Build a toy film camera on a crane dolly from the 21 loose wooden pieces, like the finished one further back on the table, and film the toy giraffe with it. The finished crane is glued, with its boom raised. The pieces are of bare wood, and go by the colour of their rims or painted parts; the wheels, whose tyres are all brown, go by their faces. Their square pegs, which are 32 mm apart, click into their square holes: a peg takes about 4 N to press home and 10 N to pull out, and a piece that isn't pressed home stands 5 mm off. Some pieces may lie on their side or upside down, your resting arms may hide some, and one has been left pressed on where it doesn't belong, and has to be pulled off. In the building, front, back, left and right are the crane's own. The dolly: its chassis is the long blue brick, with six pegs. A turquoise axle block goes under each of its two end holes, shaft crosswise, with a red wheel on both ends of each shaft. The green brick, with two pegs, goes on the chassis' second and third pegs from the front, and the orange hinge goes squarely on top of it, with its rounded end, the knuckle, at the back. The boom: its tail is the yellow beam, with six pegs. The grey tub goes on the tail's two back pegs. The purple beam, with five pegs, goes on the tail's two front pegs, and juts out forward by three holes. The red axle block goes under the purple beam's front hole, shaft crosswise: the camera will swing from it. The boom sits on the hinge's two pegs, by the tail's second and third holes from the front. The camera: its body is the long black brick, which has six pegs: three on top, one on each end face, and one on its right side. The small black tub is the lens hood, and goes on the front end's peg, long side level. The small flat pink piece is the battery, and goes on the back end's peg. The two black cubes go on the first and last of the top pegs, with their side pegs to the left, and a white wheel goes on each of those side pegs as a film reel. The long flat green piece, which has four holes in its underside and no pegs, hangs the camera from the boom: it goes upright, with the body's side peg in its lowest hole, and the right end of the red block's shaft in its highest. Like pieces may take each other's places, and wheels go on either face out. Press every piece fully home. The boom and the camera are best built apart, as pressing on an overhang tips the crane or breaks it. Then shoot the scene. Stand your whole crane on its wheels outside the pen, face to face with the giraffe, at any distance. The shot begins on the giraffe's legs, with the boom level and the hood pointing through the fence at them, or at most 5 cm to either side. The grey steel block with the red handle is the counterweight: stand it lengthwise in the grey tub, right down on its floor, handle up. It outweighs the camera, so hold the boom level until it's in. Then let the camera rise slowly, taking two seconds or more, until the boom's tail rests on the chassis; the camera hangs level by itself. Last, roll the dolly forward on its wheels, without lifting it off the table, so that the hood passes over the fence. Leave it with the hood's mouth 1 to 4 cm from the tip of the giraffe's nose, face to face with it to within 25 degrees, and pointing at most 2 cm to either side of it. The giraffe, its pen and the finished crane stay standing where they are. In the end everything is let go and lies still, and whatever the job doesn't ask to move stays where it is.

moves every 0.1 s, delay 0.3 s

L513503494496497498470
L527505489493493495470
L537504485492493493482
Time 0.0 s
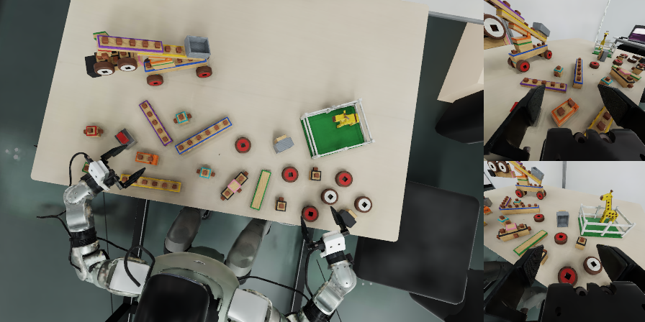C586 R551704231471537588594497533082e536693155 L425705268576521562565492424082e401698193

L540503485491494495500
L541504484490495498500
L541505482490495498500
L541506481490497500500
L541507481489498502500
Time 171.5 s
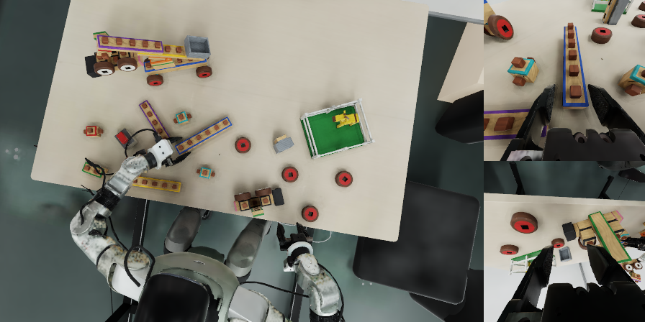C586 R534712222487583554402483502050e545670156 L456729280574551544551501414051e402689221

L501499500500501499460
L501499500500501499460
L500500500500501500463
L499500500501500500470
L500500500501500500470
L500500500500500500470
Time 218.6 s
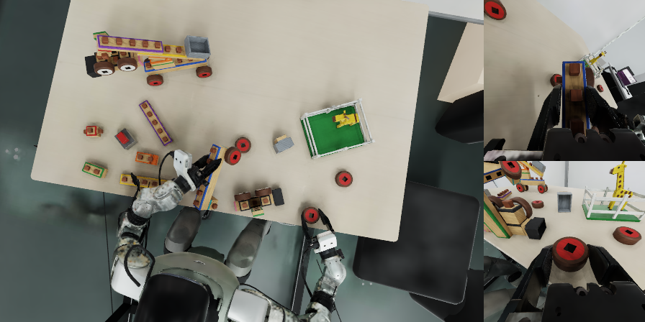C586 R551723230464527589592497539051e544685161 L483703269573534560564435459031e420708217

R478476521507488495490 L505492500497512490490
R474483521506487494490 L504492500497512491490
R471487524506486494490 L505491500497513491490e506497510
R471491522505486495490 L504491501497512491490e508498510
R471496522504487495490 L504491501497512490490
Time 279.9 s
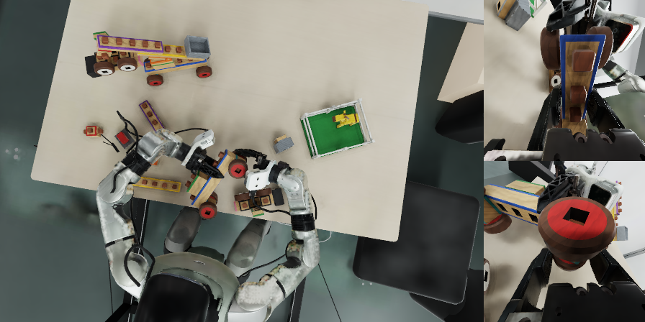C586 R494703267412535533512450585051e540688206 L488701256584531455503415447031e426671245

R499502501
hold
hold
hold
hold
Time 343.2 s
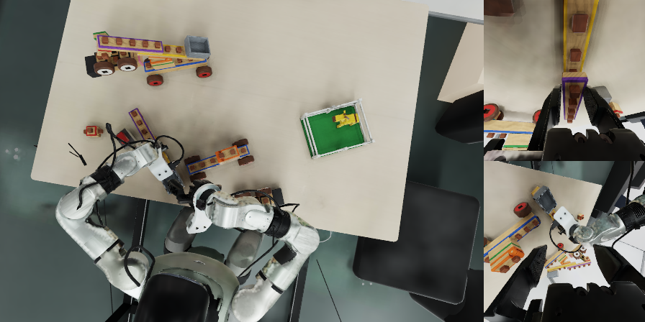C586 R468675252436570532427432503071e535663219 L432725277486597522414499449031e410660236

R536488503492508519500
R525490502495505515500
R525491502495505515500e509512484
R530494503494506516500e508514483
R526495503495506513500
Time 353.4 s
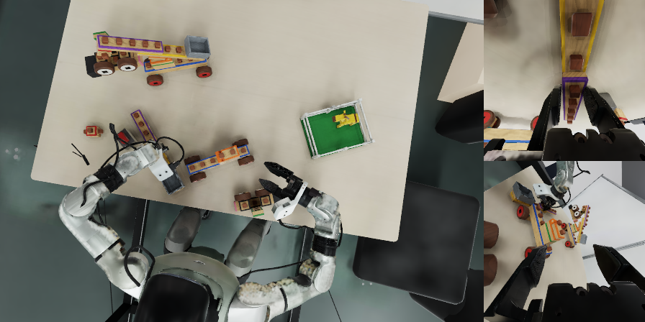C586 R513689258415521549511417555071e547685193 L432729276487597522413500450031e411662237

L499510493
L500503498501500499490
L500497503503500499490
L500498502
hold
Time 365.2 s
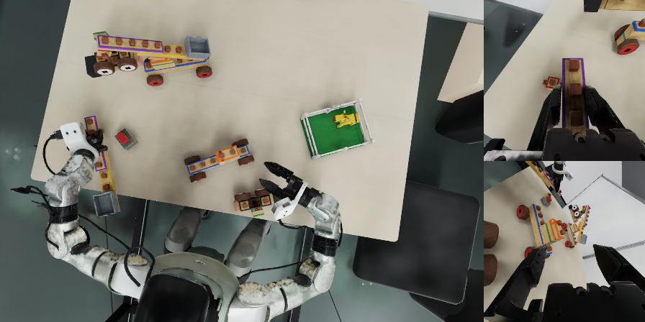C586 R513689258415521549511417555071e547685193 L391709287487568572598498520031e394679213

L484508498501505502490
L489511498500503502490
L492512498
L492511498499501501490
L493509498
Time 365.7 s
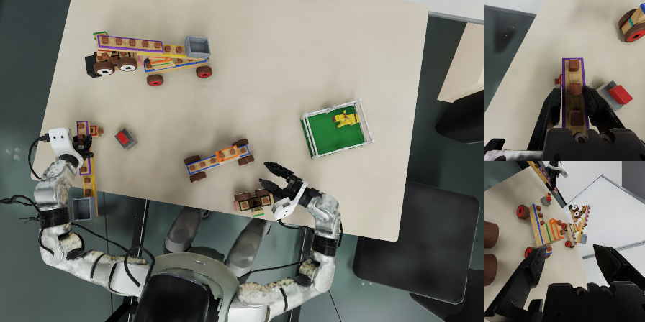C586 R513689258415521549511417555071e547685193 L383714285495569572600499508031e393677210

L493508499
L494508499500500501490
L494507499
L494505499
L495502499
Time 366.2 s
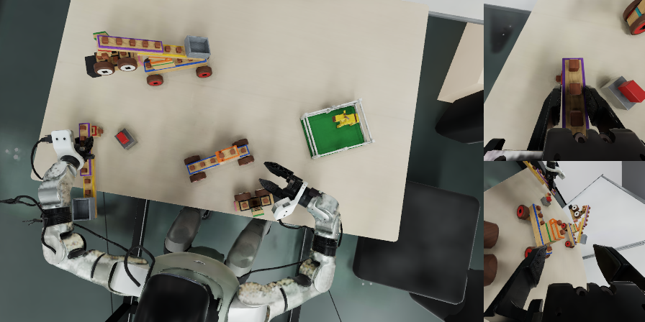C586 R513689258415521549511417555071e547685193 L382719285496570571600499506031e393678210

L495500499
L496499499
L496499499
L496499499
L496499499
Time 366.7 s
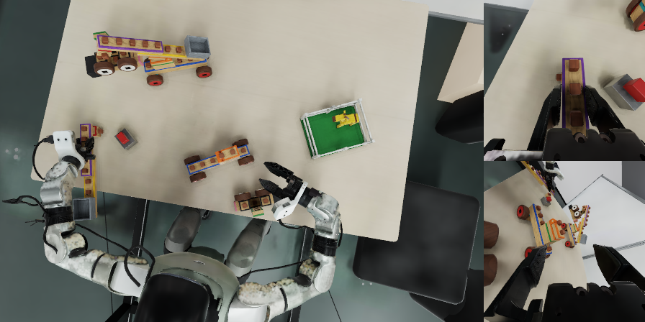C586 R513689258415521549511417555071e547685193 L381721285496570571600499506031e393679210

L496499499
L497499499
L498499500
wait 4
L501502501499502500490
L503505501
L502506500
L502507500
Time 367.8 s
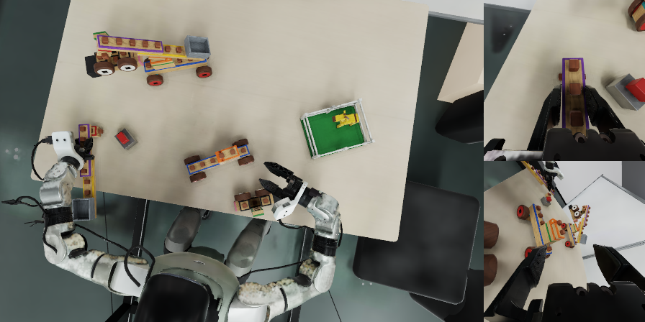C586 R513689258415521549511417555071e547685193 L381720285496570571600500506031e393679210

L502508500
L501508499
L501507499
L501505500
L502504499
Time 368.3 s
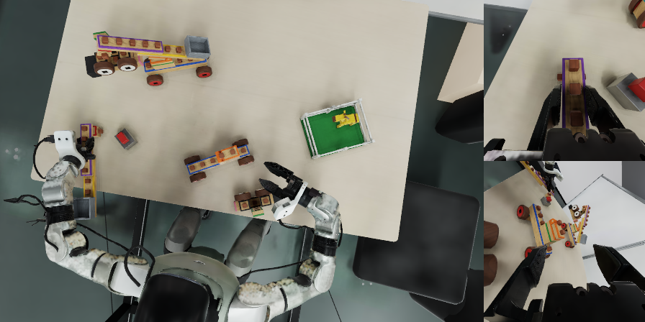C586 R513689258415521549511417555071e547685193 L381722285496570571600500505031e394680211

L502503499
L502503499
L502503499
L502503498
L501503498
L501503499
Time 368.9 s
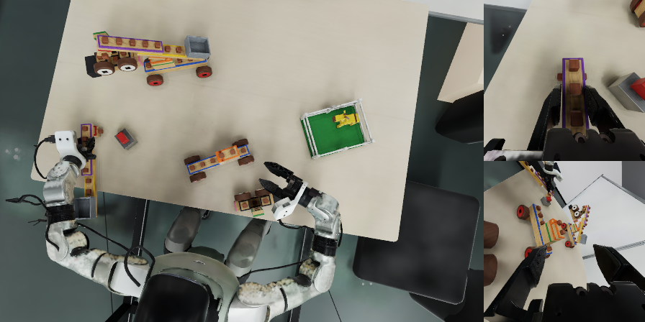C586 R513689258415521549511417555071e547685193 L381723285496570571600500505031e394680211

L500503499
L500503498
L500502498
L500502498
L500502498
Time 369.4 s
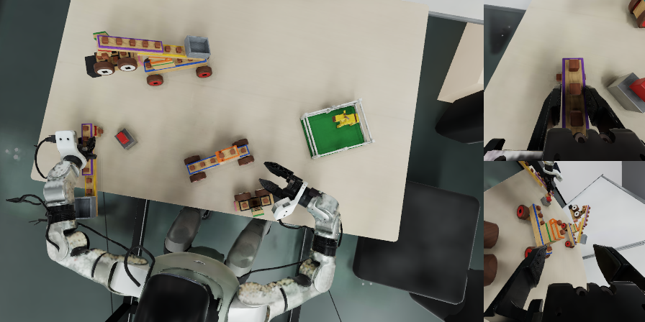C586 R513689258415521549511417555071e547685193 L381723285497570572600500505031e394680211

L500502498
L500502499
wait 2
L500500499
L500498499499498500490
L500499499
L499500498
L499500500
L499495505
L499495505
L500495505
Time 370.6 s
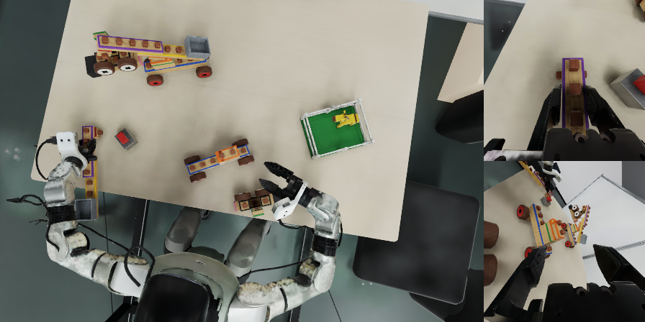C586 R513689258415521549511417555071e547685193 L381724284495572569600501506031e394681211

L501495504
L502495503
L501496503
L500496503
L500496503
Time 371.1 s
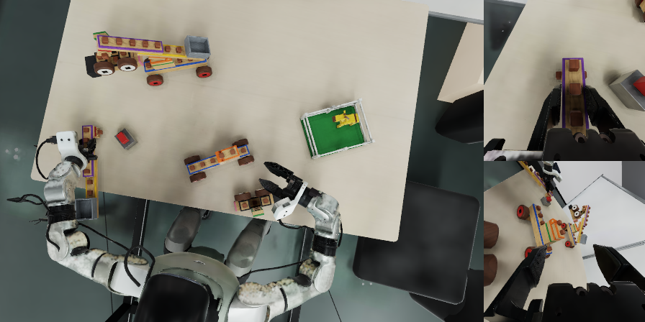C586 R513689258415521549511417555071e547685193 L381724284495572569600501507031e394681211

L500496503
L500496503
L500495503
L500495503
L500496503
L500497503
L500497502
L500498502
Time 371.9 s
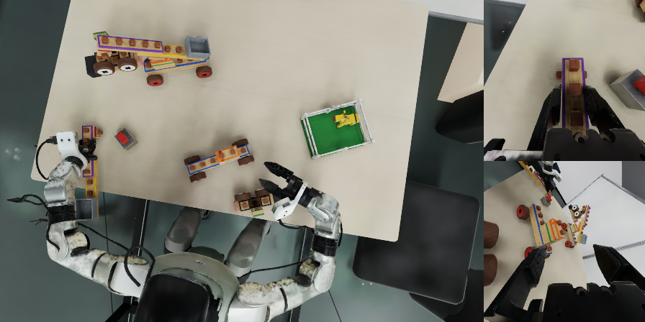C586 R513689258415521549511417555071e547685193 L381724284495572570600501507031e394681211

L500498502
L500498502
L500498501
L500498501
L500498501
L499498501
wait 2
L499505497499500500490
L499512494496499500490
L499519490495499499490
L500524486493499499490
L500526485492499499490
L500523486490499499490
L500520487489499499490
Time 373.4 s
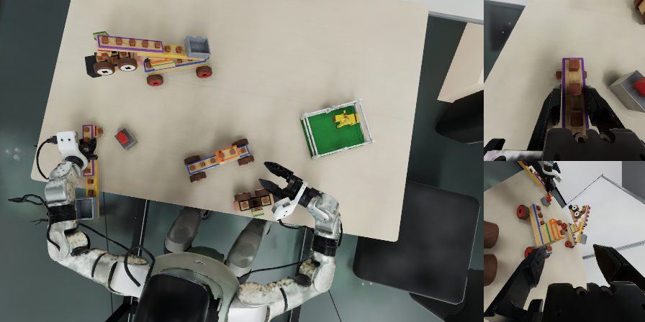C586 R513689258415521549511417555071e547685193 L381725284495571571600500507031e394681211

L500520486490499499490
L500520485492499499490
L500510492497500500490
L501500499502501500490
hold
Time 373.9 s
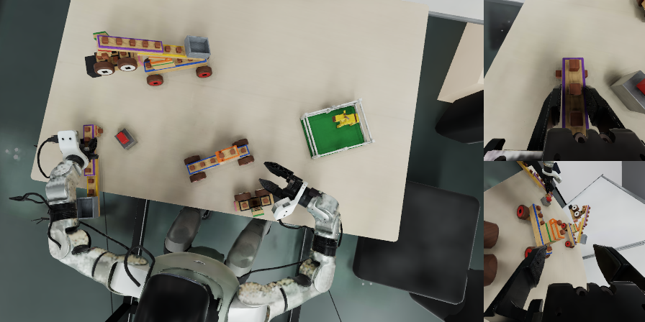C586 R513689258415521549511417555071e547685193 L381726285495572569600500507031e394681212

L500502498
L500503498
L500503498
L500503498
L500503498
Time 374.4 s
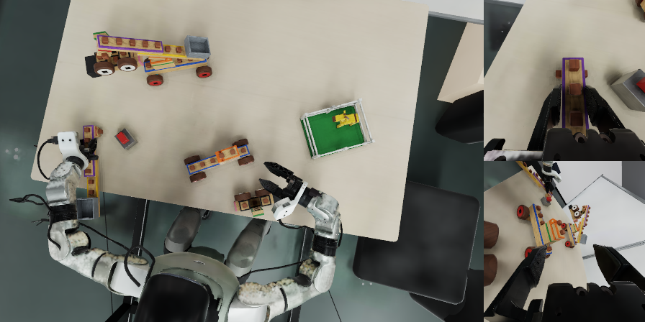C586 R513689258415521549511417555071e547685193 L381726284496571570600500506031e394681211

L500503498
L500503498
L500503498
L501503498
L500502498
L500502498
L500502498
L500502498
L500502499
L500502499
L500502499
L502487500
L503472502
L516459508501500499490
L529449519505500497490
L539459523505501496490
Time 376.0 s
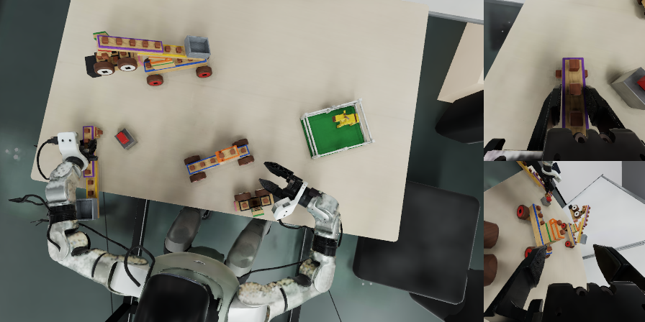C586 R513689258415521549511417555071e547685193 L381725282495574567600501507031e394680212

L540471522504502497490
L537483519503502498490
L537490517502503498490
L538491519502503498490
L538491520503503499490
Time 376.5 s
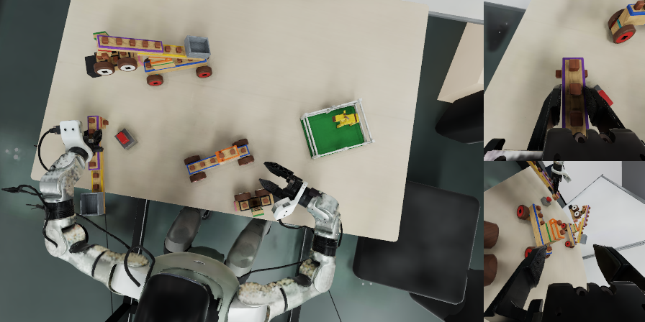C586 R513689258415521549511417555071e547685193 L395712290498572569600497506031e396678217

L538493519503504499490
L536494519503504500490
L537493520504504500490
L536496521504504501490
L536497521505505502490
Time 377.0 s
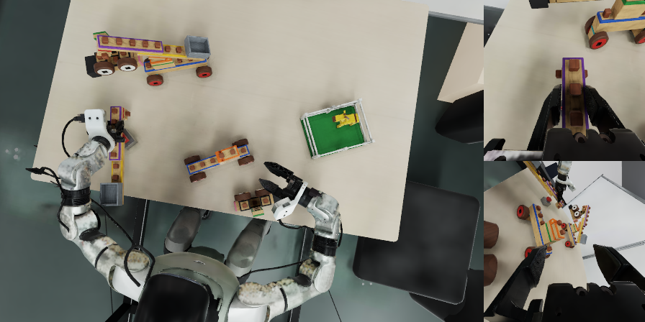C586 R513689258415521549511417555071e547685193 L412711297504572569600495500031e402681225

L534497522506505502490
L532502521507505502490
L529507520507505502490
L525507519507505502490
L519501517507503502490
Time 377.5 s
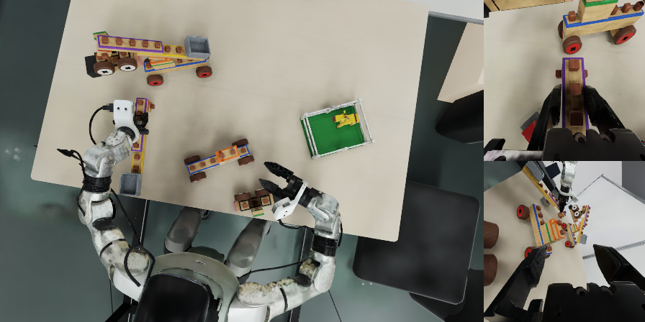C586 R513689258415521549511417555071e547685193 L428715304509571570600496491031e410685233

L512500514507502501490
L508501511507501500490
L506500510506501499490
L505500509505501499490
L504497509505501499490
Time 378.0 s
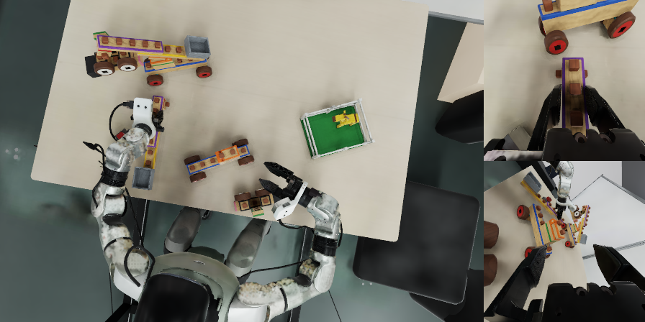C586 R513689258415521549511417555071e547685193 L434722307510570571599500486031e415688235

L504496508505500499490
L505496508505500499490
L505498507504501499490
L505500506503501499490
L504500504
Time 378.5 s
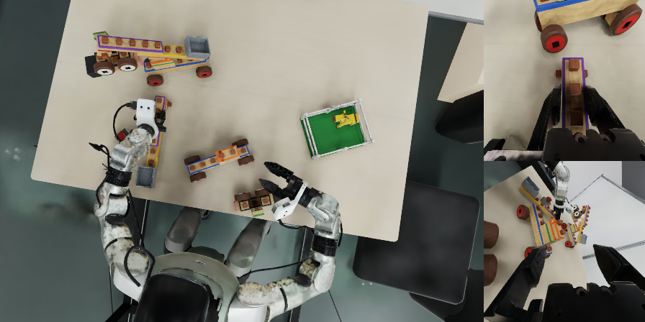C586 R513689258415521549511417555071e547685193 L435726308510568572599500486031e416689235

L504499503
L505499502
L504499501
L505499501
L504499501
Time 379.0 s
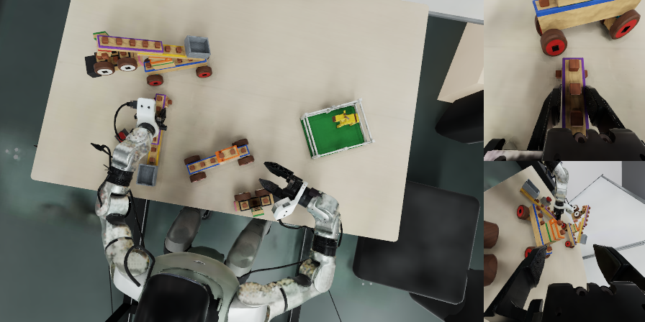C586 R513689258415521549511417555071e547685193 L435726310511567574599500486031e416690235

L504499501
L504499501
L504499501501501500521
L504499501501501500521
L504499501501501500518
L503493504
L503493504
L503494504
L503494504
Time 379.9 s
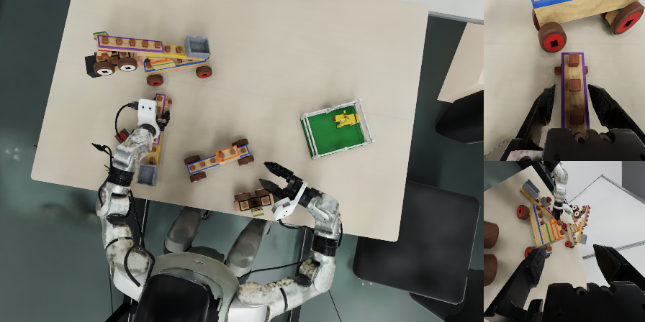C586 R513689258415521549511417555071e547685193 L435727309510568573599500486051e416690235

L501486494
L498479484
L497479470
L498484463
L499487467
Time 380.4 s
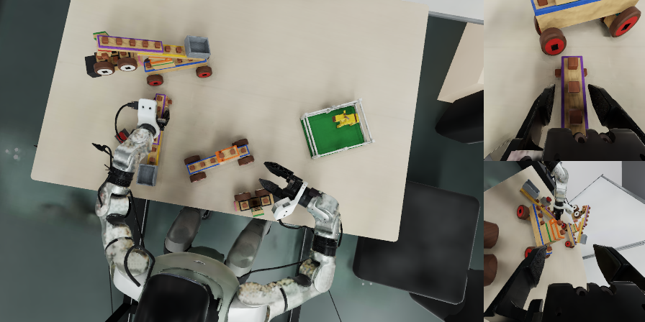C586 R513689258415521549511417555071e547685193 L435724307509566574599502486051e414690233

L500489470502501498500
L497492472
L496495472
L498493478
L498495485
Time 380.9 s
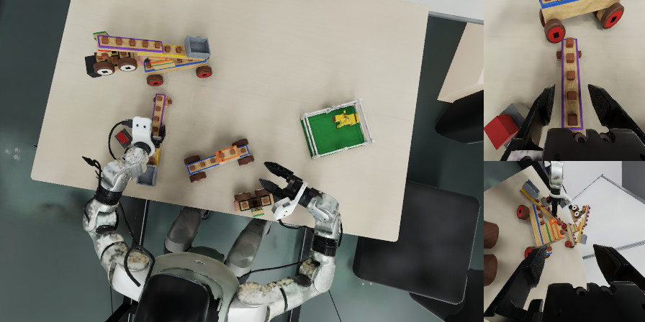C586 R513689258415521549511417555071e547685193 L433722292510567574599501485051e406693224

L498497488
L497500490
L497502490
L497502491
L497502492
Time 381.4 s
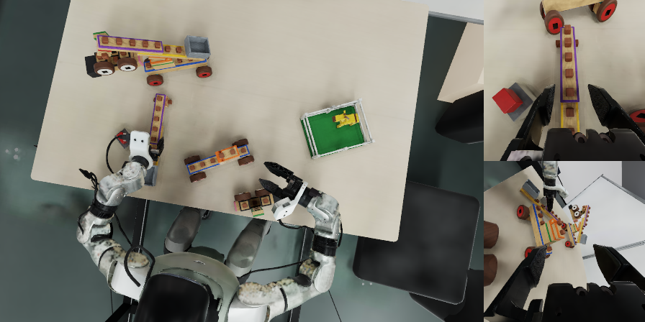C586 R513689258415521549511417555071e547685193 L433721285511566574599501485051e403694217

L496502492
L496503492
L497502494
L498500497
L498500499
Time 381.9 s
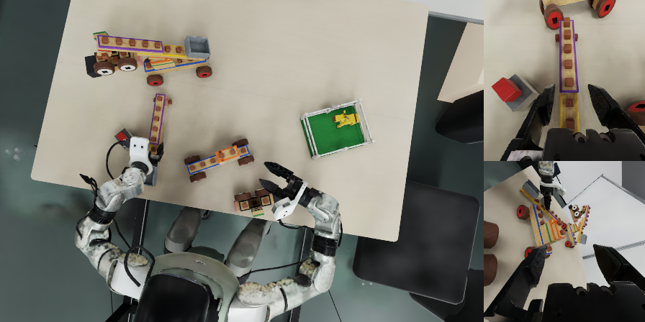C586 R513689258415521549511417555071e547685193 L433722281512566574599500485051e401694214

L498501498
L498502498
L498502498
L498501499
hold
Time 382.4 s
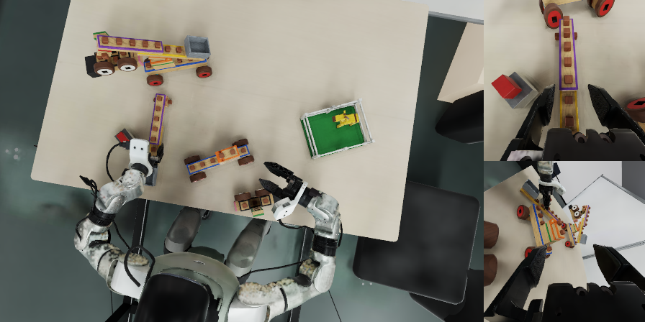C586 R513689258415521549511417555071e547685193 L433722281512566574599500484051e401695213

hold
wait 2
L499505506
L498509511
L497512514499500502500
L497511512
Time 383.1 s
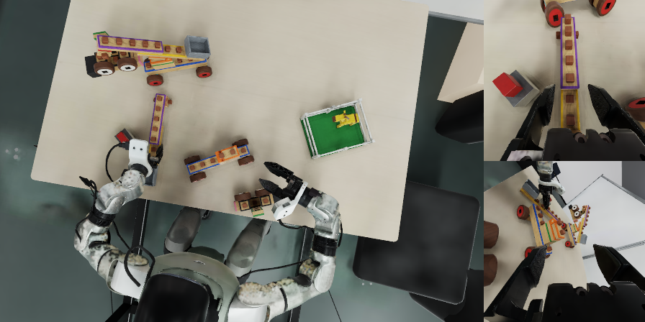C586 R513689258415521549511417555071e547685193 L432722281512566574599499485051e401695213

L499510509
L500509508
L501507508
L501506508
L501506507
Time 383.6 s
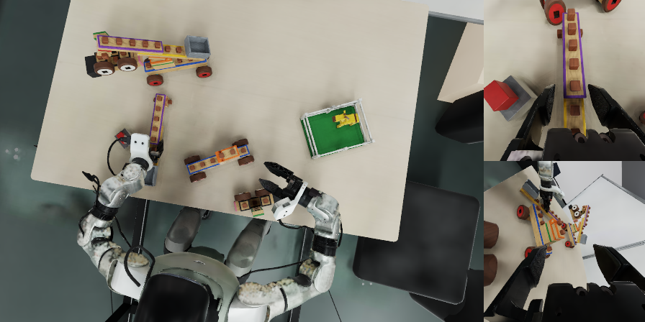C586 R513689258415521549511417555071e547685193 L432727285511567574599500485051e403695215

L501505506
L500503504
L501501503
L501499502
L501499502
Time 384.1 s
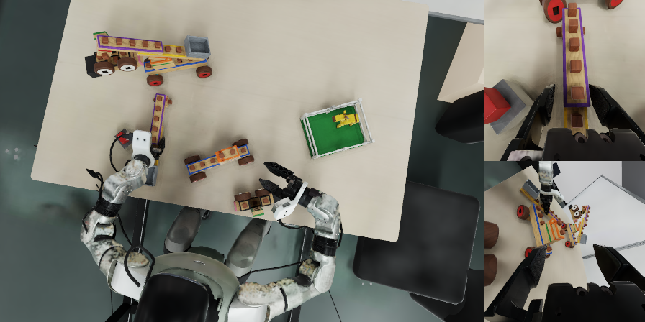C586 R513689258415521549511417555071e547685193 L432729288511567573599501485051e404696217

L501499502
L501499502
hold
hold
hold
L500500500500500500460
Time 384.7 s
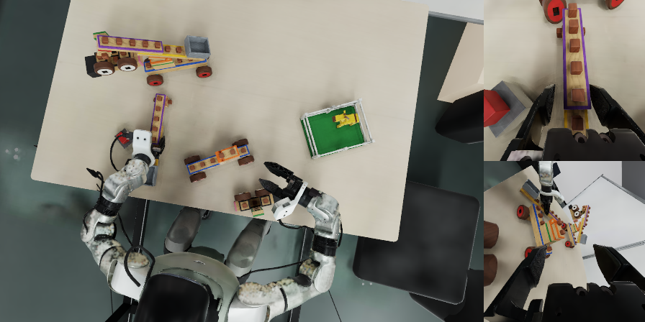C586 R513689258415521549511417555071e547685193 L432729288511567574599501485051e404696217

L500500500500500500460
L500500500500500500463
L500500500500499500470
L500500500500499500470
L500500500500500500470
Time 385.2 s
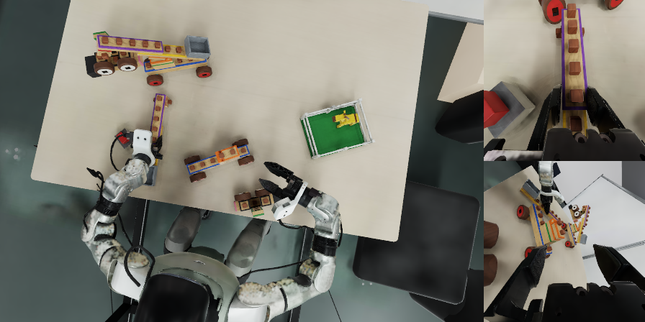C586 R513689258415521549511417555071e547685193 L432729288511567574599501484031e404696217

L501486499500501499490
L502471499500503499490
L507452498500509496490
L513442498501515493490
L517441495500520492490
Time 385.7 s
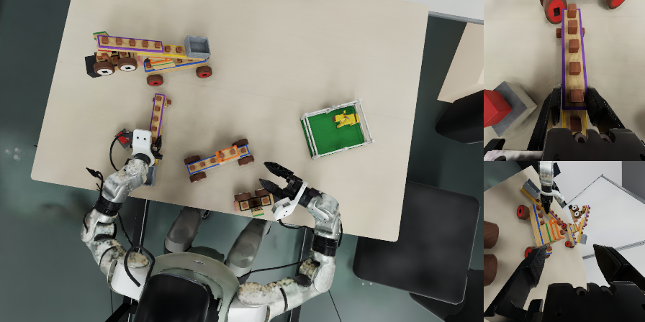C586 R513689258415521549511417555071e547685193 L431726288510567573599502484031e404693218

L520442494500522492490
L523448493499523493490
L525454492498523494490
L531465490498523496490
L534473489498522498490
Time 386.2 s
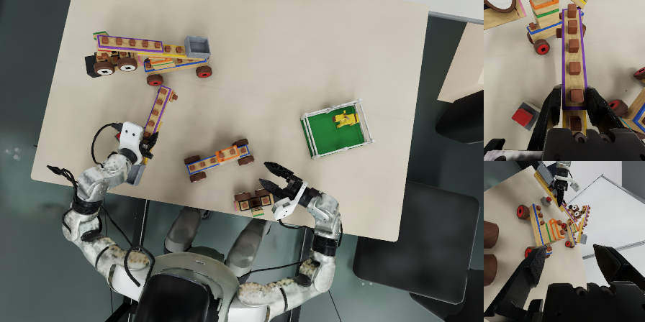C586 R513689258415521549511417555071e547685193 L438701288536564568590495457031e401681224

L536484489498519500490
L537490489498517501490
L532497490498514501490e511490513
L532498492499513502490e512490512
L535499492500513502490
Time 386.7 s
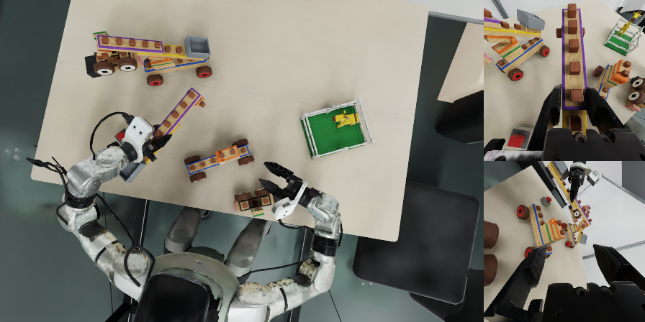C586 R513689258415521549511417555071e547685193 L455687283559563551570491430031e405672232

L542499491500514501490
L526500495500508501490
L525500495500507502490
L529498495501508503490e517490511
L540497492502512503490e524488513
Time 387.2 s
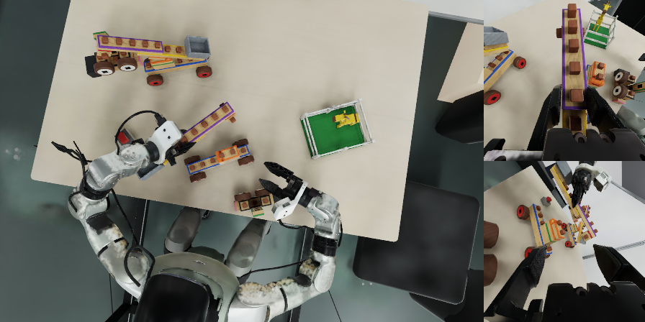C586 R513689258415521549511417555071e547685193 L471687279567564537555492417031e412670238

L526499496501507502490
L528501494500508503490
L528498496502506503490
L532497494502508503490
L525498497501506503490
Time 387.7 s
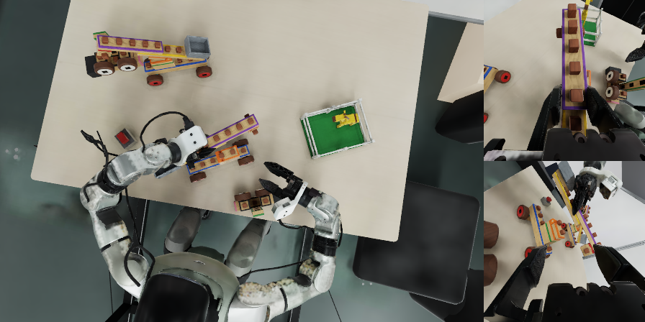C586 R513689258415521549511417555071e547685193 L482687276567568530544496410031e421667243

L515497500501503502490
L511501500501502501490
L509504500e503496500
L510505500502502500490e503496500
L509503500
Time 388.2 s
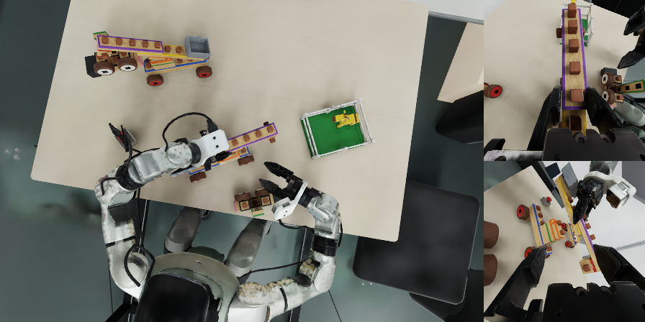C586 R513689258415521549511417555071e547685193 L493688274567571524535498406031e428665246

L510501499501502499490
L510500499
L509501500501501499490
L509501500501501499490
L506500501
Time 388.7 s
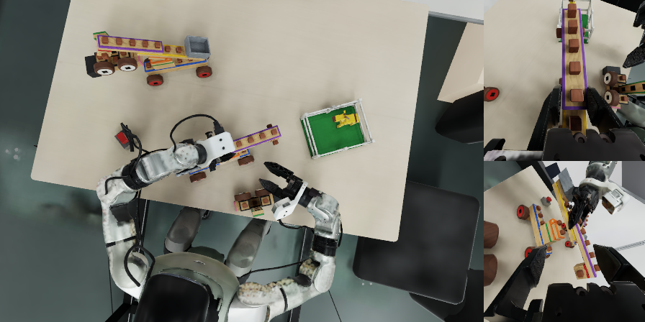C586 R513689258415521549511417555071e547685193 L495692273566572523533500406031e430665246

L504498502
L502496502
L502496502
L503496501
L503496502
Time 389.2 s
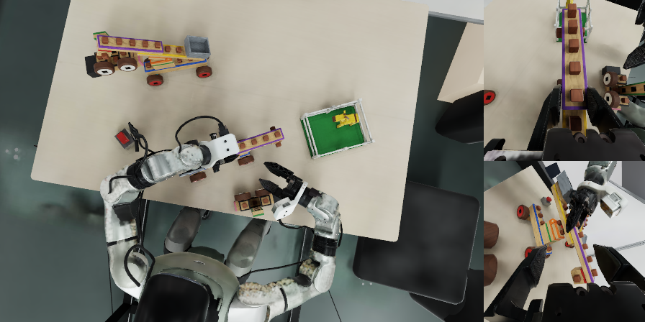C586 R513689258415521549511417555071e547685193 L497693273566572522532500405031e431666246

L502496502
L501496501
L501497500
L501497500
L501498500
hold
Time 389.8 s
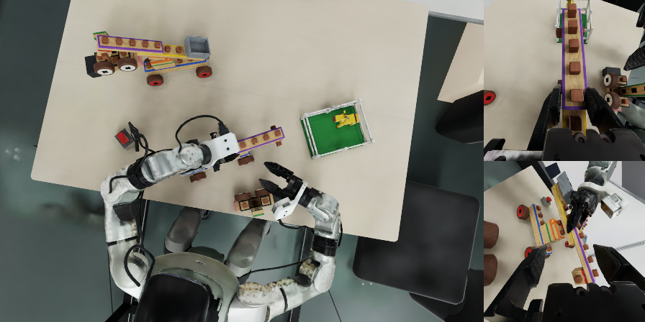C586 R513689258415521549511417555071e547685193 L497693273566572522532500405031e431666246

hold
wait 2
L500502499
L500505498
L500506498
L500508497
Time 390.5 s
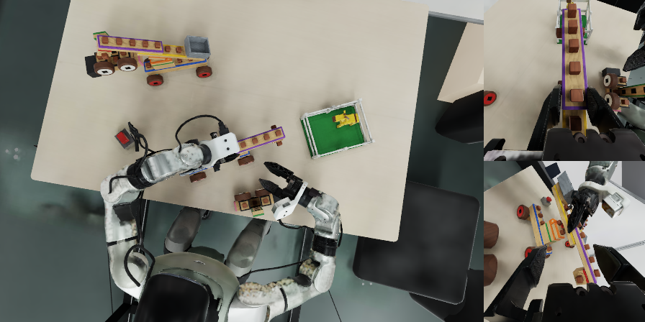C586 R513689258415521549511417555071e547685193 L497692273566571523532500405031e431666246

L499507498
L499507498
L499505498
L498504499
L498504499
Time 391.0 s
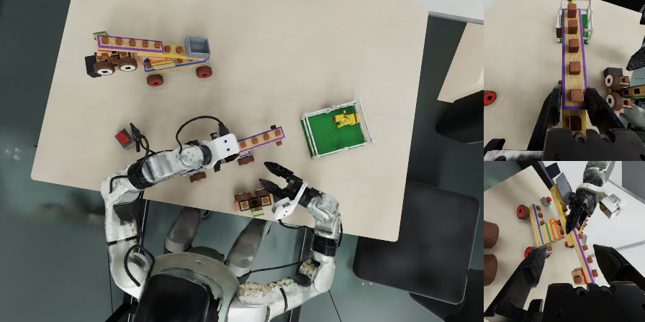C586 R513689258415521549511417555071e547685193 L498694273566571524533501405031e431667246

L498503500
L499503500
L499502499
L499502499
L499502499
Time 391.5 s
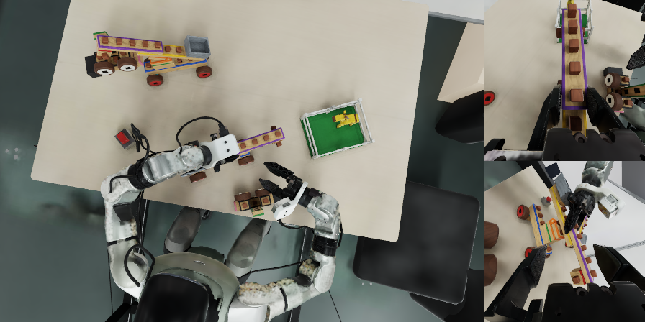C586 R513689258415521549511417555071e547685193 L497694273567571524532501405031e430667246

L499502500
L499502500
hold
hold
hold
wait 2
